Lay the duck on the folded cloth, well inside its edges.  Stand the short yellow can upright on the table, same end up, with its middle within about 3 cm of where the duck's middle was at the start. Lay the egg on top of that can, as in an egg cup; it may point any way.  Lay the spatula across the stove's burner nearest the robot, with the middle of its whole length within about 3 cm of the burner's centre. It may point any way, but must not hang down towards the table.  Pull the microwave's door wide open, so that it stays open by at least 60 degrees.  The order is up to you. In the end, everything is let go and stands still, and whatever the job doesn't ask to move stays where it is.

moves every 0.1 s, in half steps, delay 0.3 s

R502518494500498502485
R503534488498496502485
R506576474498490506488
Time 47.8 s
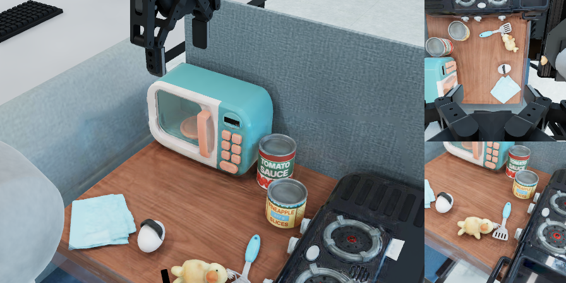C537 R491575391500600498447498415085e427489293

R509604463498486506500
R513626455499482510500
R513624457497480510500
R513620459497480512500
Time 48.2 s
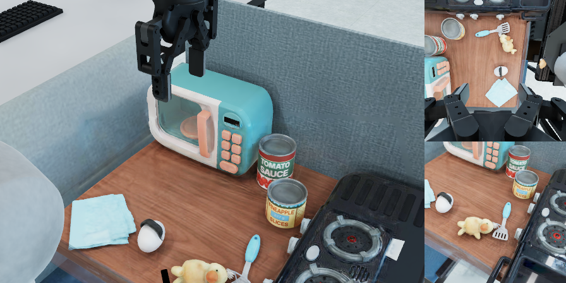C537 R491585387497600496452495413070e429488294

R513620459497480512500
R511620457499482512500
R513618459499482510500
R512598467499486508500
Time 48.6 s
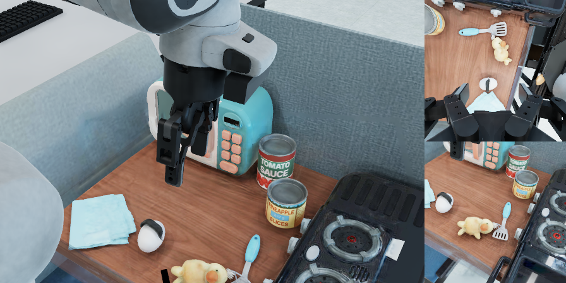C537 R493611377489599493465489407070e438484303

R508582473500490506500
R505550488502494504500
R503532492
R500512498
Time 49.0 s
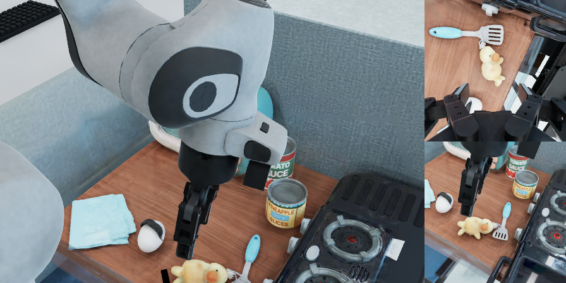C537 R495631369483598490476486404070e452482320

hold
hold
hold
R498512504504498498500
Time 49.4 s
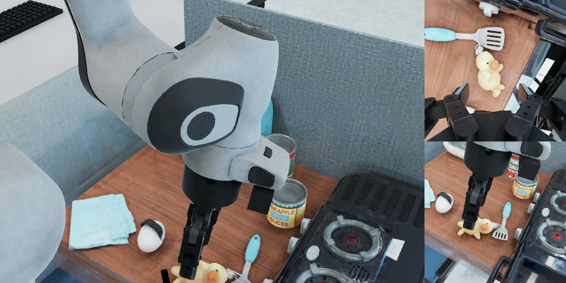C537 R495639367482598490479486403070e458483328

R496524506506498496500
R496540504508500493500
R498546502507500491500
R502540502507500491500
R498532502506498494500
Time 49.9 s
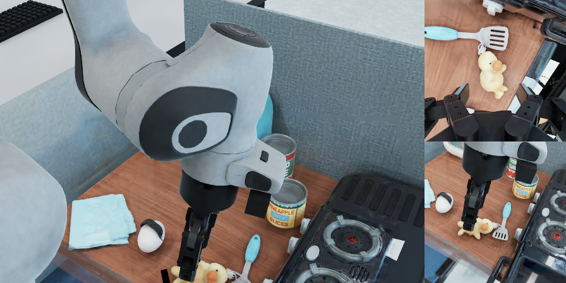C537 R495642368484598493480489403070e459483331

R500520504506500496500
R502512502
R502506500
hold
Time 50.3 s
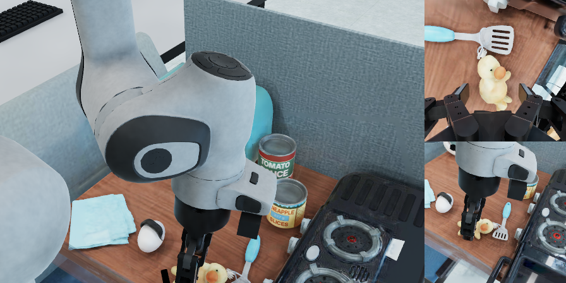C537 R495649368489599497479495402070e463486342

hold
hold
hold
R500500502500500500460
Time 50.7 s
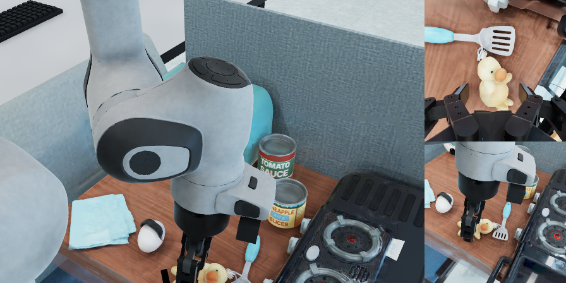C537 R495650368490600498479496402070e463487344

R500500500500500500460
R500500500500500500460
R500500500500500500460
R500500500500500500460
R500500500500500500461
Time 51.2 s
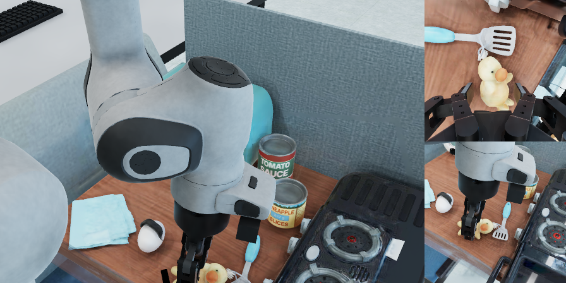C537 R495650368490600498479496402052e463487344

R500500500500500500471
R500500500500500500472
R500500500500500500472
R500484500496500504472
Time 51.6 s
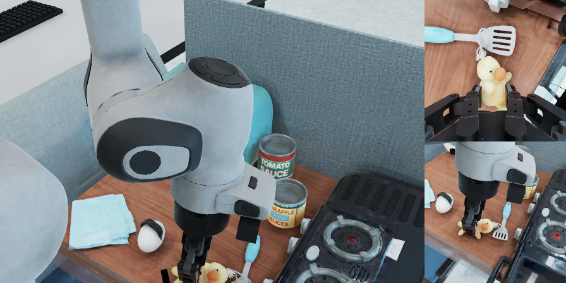C537 R495650368490599498479496402028e463487344

R498468500494500506490
R496426502489506513490
R492398501483512515490
R490374503485518509490
R489370511494520498490
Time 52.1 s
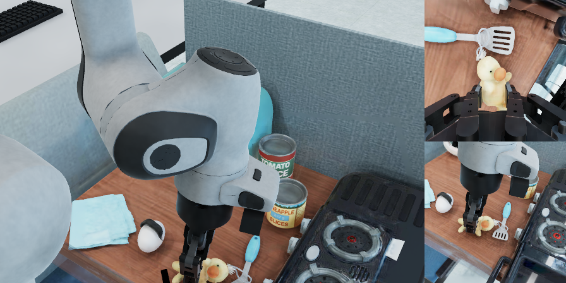C537 R495646368487599495479493403028e460485336

R467382518499522492490
R458390523501524490490
R445406540501524488490
R431420549503524490490
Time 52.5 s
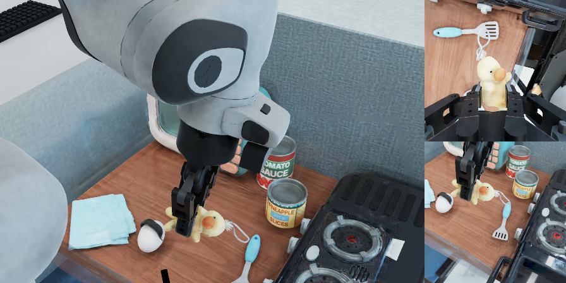C537 R493621371482598491466485407028e446483308

R412454564503524492490
R407476571505526492490
R405514571502528494490
R409538571500528496490
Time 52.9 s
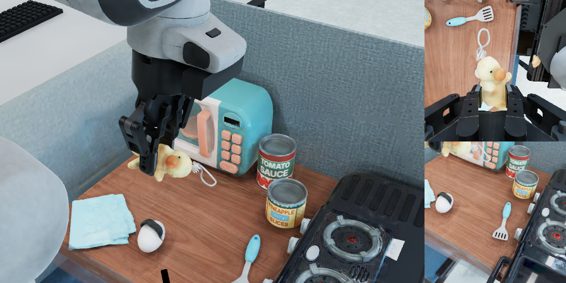C537 R481603379488599496449491415028e432489290

R424574559498526498490
R438592554496524498490
R458612535496524498490
R472620528498524498490
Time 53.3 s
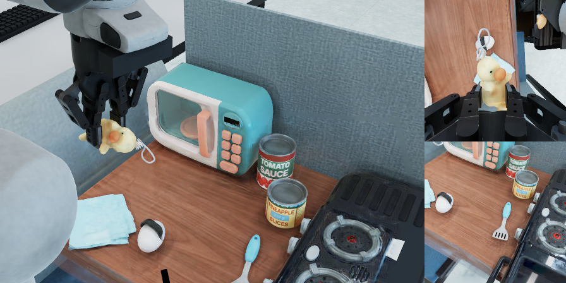C537 R462606393492600499433493426028e434487296

R485614517504520498490
R491606511510518497490
R496578504512512497490
R498560500512508499490
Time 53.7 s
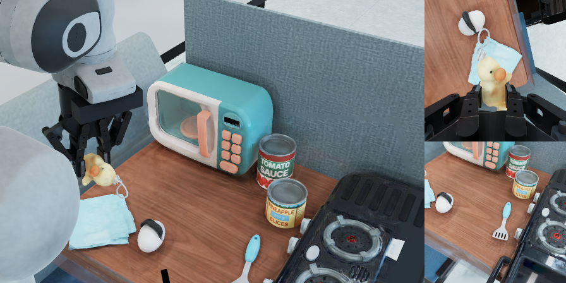C537 R454629400493600497421493439028e442482324

R498536504508504499490
R500526504
R498516504
R502510502
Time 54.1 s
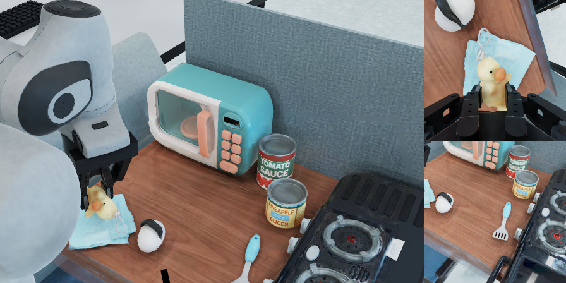C537 R453645401494600505416498446028e448486347

hold
hold
hold
hold
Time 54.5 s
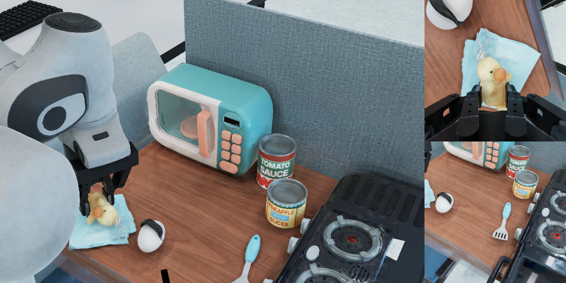C537 R453648401494600506416498446028e449488353

R500500500500500500532
R500500500500500500532
R500500500500500500532
R500500500500500500523
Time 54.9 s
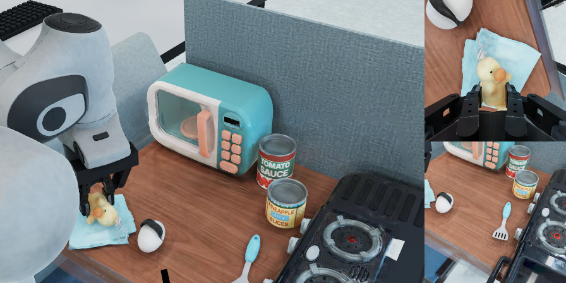C537 R453648401494600506416498446028e450488353

R500500500500500500515
R500500500500500500506
hold
hold
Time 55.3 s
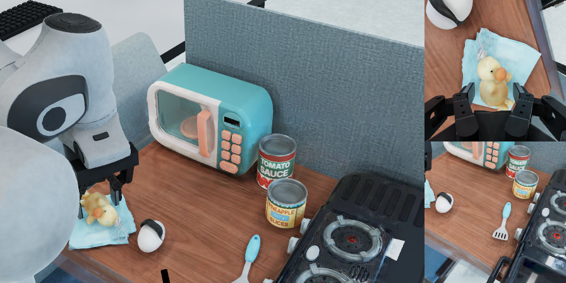C537 R453648401494600506416498446057e450488353

R500480500
R500462500
R504426496490500501500
R509408489482500501500
R556426476482514501500
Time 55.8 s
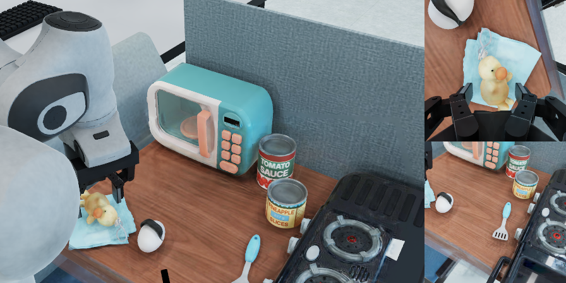C537 R453646402494600506416498446060e449487349

R594454467488528501500
R613494458494536500500
R609498460496538498500
R602494465502540496500
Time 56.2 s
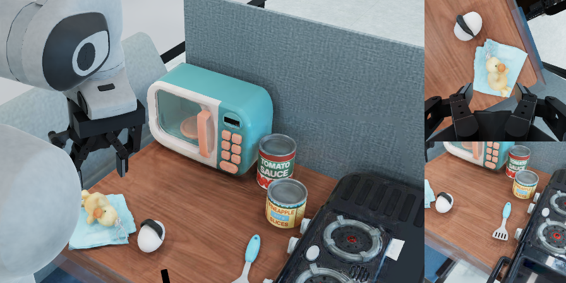C537 R460631399493600498412493453060e445482328

R602496463502540494500
R604498463503542492500
R602502463503542490500
R604506465499538492500
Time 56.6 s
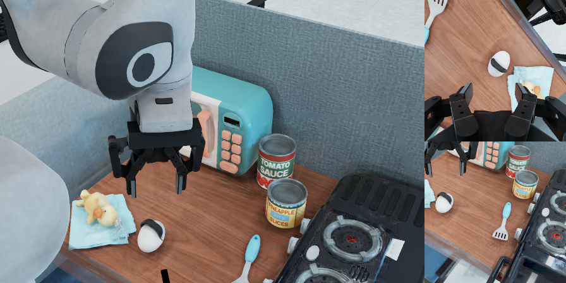C537 R482631391493600499402493481060e448482327

R602510463496536496500
R588516472496530498500
R571522477498522498500
R535524488498514498500
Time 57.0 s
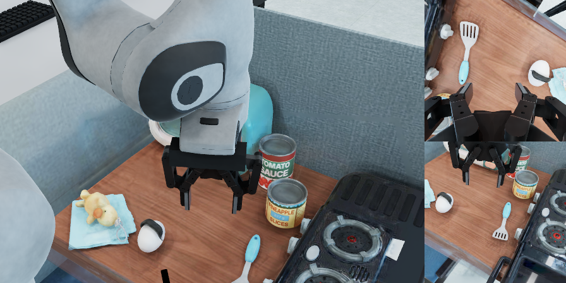C537 R504631384499600502401498511060e453482328

R520522493498508498500
R504510500
hold
hold
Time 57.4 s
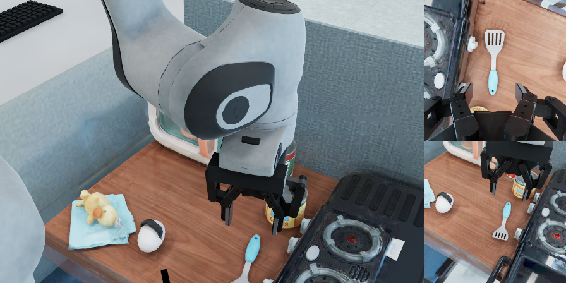C537 R516635380500600500403500526060e461484334

hold
R498512498500500500480
R498526496500500500480
R500548498500500500483
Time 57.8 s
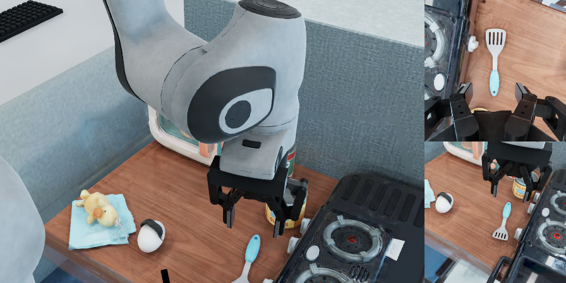C537 R517637380500600500404500526060e463485335

R500558500500502500492
R502550502
R502538504
R502522502
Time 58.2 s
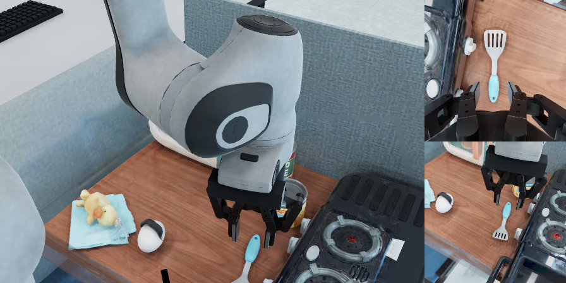C537 R516643379500600499404500527040e467487340

R500516500
R500508500
hold
hold
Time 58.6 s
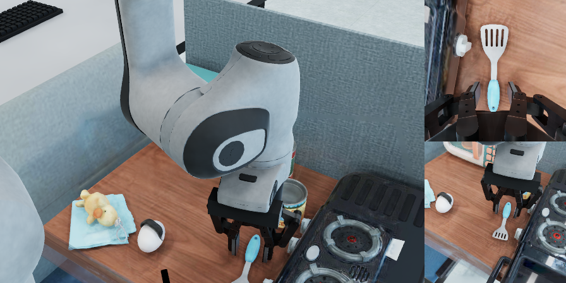C537 R516650379500600499404500527039e474490346

hold
hold
R502502500500500500460
R502504500500500500460
R500504500500500500464
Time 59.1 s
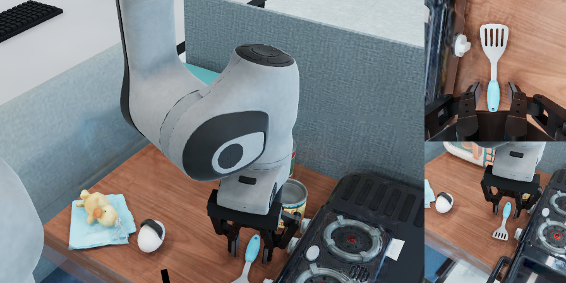C537 R516650379500600500404500527039e474491347

R500502500502500500473
R498500500500498500482
R498500498500500500484
R498500498500500500484
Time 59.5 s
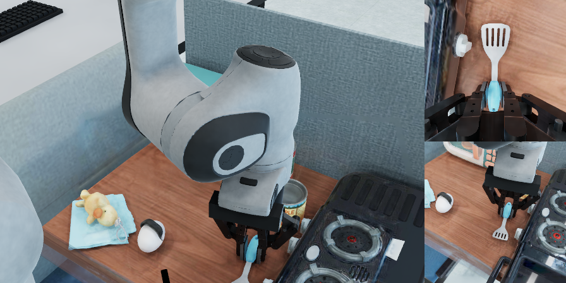C537 R517651379500600500404500527017e475491347

R498482498500500500484
R498462498
R500424500
R500400500
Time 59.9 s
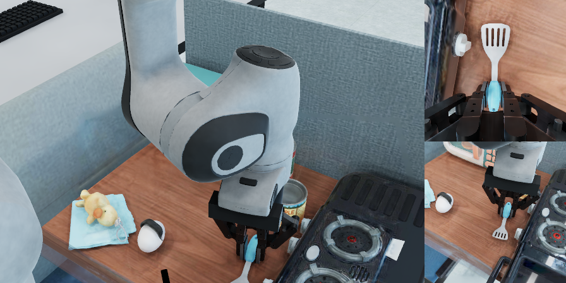C537 R516651379500600500404500527016e474490346

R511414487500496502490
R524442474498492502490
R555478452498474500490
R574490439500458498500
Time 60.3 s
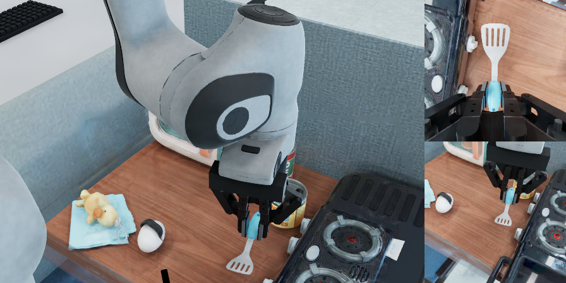C537 R517636379500600500404500526013e464485336

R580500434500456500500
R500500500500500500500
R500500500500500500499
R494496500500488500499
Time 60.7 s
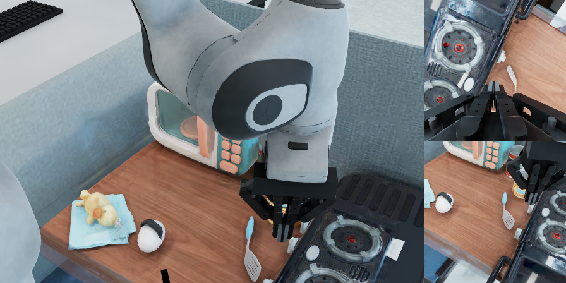C537 R528630369500600500400500505001e461483329

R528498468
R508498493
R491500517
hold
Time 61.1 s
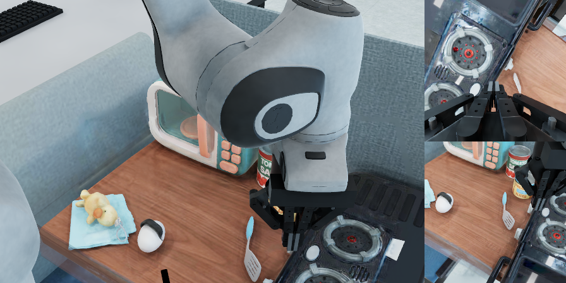C537 R530631366500600500400500501001e462483329

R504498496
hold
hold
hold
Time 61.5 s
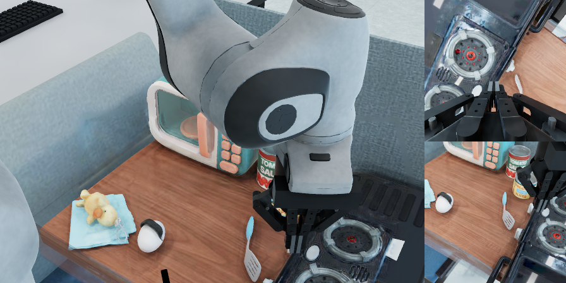C537 R530631367500600499400500501001e462483329

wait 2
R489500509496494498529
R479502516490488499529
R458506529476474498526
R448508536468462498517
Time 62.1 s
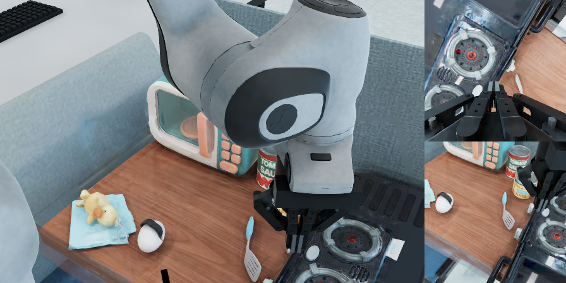C537 R530631367500600499400500500002e462483329

R453512537468466500509
R464518529472472502500
R485520511480482501500
R492520505488490499500
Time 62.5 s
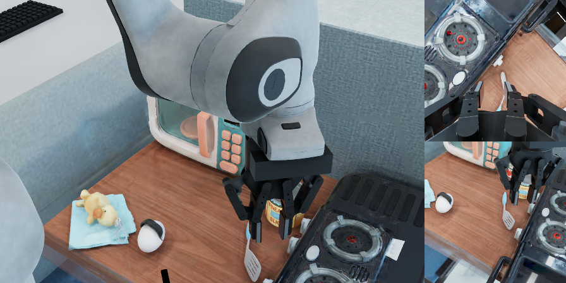C537 R520632373502599483402499479030e461484332

R500510498
R502504496
hold
hold
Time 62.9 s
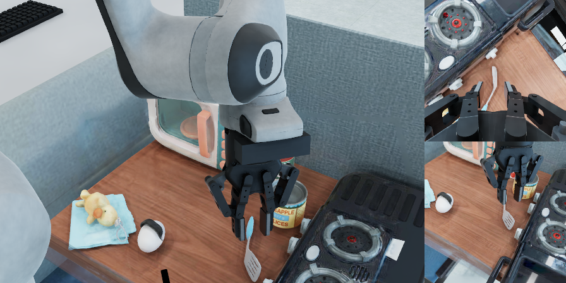C537 R516635376504596471406494468030e463485338

hold
R504512494
R503522492
R503540488
R505546488
R505542488
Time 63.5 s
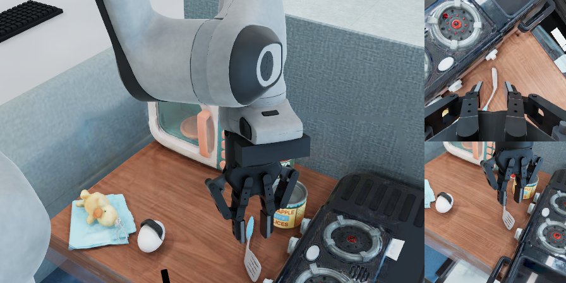C537 R516636375504596471406494467030e465486339

R505532492
R504520496
R502514498
R502506500
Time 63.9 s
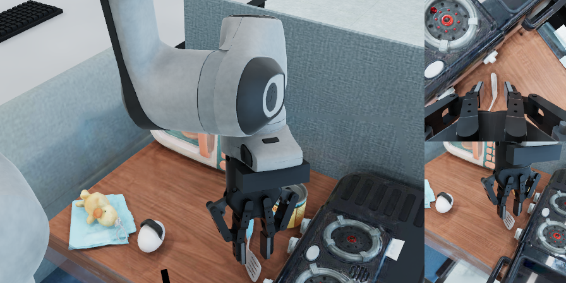C537 R517644373504596471406494467030e470488343

hold
hold
hold
R502502500500500502470
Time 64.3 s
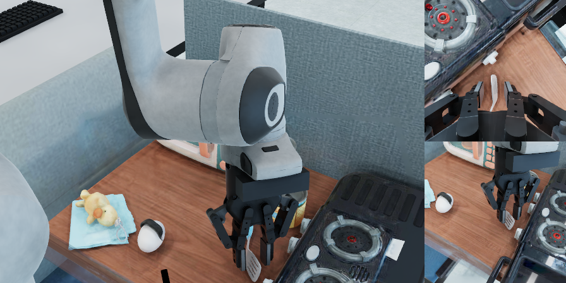C537 R517646372504596471406494467030e472489345

R502502500500500502470
R502502500500500502473
R500500500500500500482
R498500500500500500492
hold
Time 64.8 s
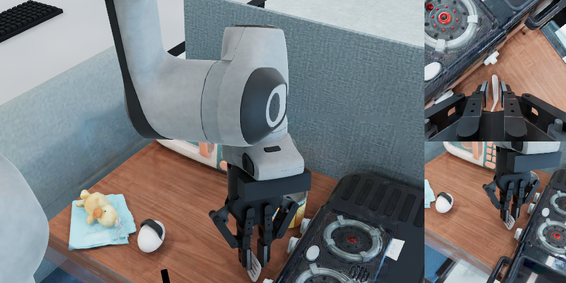C537 R517647372504596471406494467013e472489345

hold
R498486500
R498470500
R500440498495508490497
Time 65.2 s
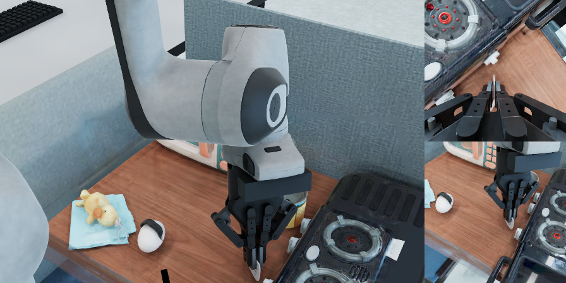C537 R517647372504596471406494467003e472489345

R502420498489516481497
R509422481482520469497
R518432469480524465497
R534460445481524463497
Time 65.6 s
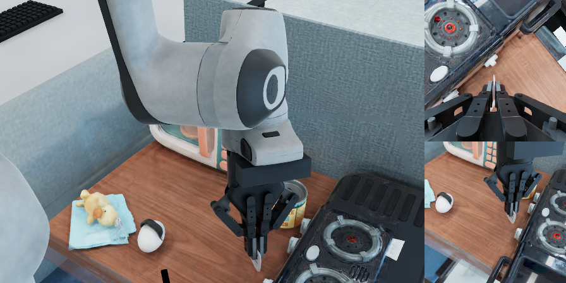C537 R517639372506595469404497472003e467487340

R540474439483524461497
R543490433485522459497
R541498431487522459497
R542510435489518461497
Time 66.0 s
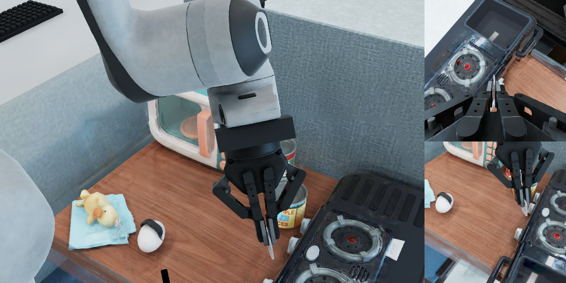C537 R522627365522586454403519488003e459484333

R542516437489516463497
R533526454492512470497
R524532468494508476497
R513532489497504488497
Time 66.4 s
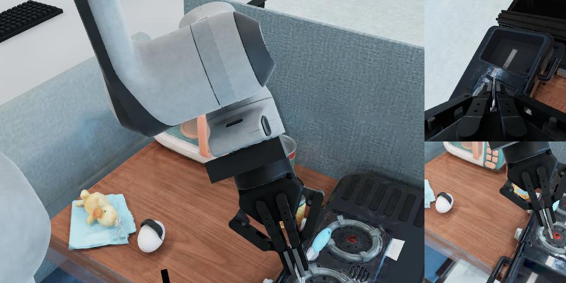C537 R530627351537572442411546500003e462484335

R508528495
R506516502
R504510500
R502504500
